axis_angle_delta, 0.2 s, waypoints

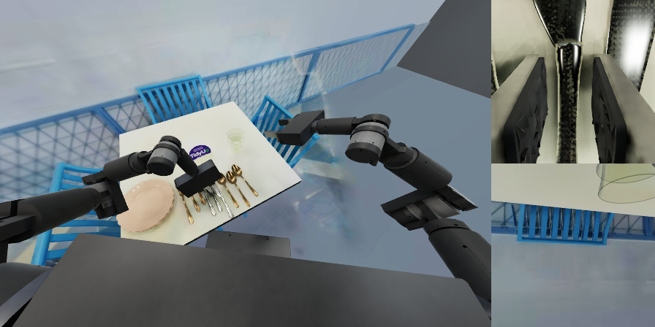R 597 -66 231, 51 68 -53, -80 60 0, 86. L 382 188 18, -6 -22 -97, 61 -78 14, 17. Base. Head 6 54. Camera 152 8 609, 56 6 -82, 10 -99 0

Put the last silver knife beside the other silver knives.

left rotation: -0.10 -0.93 -0.34 0.1; gripper: 2.5
base: 0.0 0.0 0.0
